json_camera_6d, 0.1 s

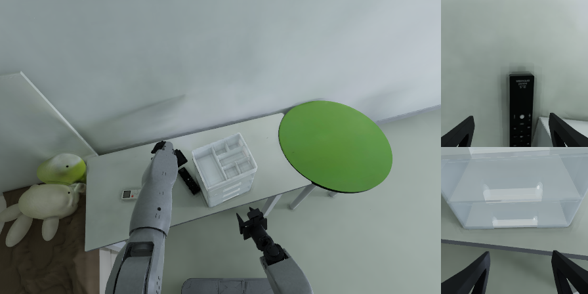R 99 272 899, -39 -47 79, 91 -32 25, 57. L -208 91 999, 0 34 94, 80 -56 20, 72. Base. Camera 998, 1 -53 -85
{"right": {"position": [0.099, 0.272, 0.899], "rotation": [-0.134, -0.822, -0.553, 0.913, -0.320, 0.254], "gripper": 0.057}, "left": {"position": [-0.208, 0.091, 0.999], "rotation": [-0.600, -0.754, 0.269, 0.800, -0.565, 0.202], "gripper": 0.072}, "base": [0.000, 0.000, 0.000]}

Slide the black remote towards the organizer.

{"right": {"position": [0.099, 0.272, 0.899], "rotation": [-0.133, -0.822, -0.554, 0.913, -0.319, 0.254], "gripper": 0.057}, "left": {"position": [-0.208, 0.091, 0.999], "rotation": [-0.600, -0.754, 0.269, 0.800, -0.565, 0.202], "gripper": 0.072}, "base": [0.001, 0.009, -0.019]}
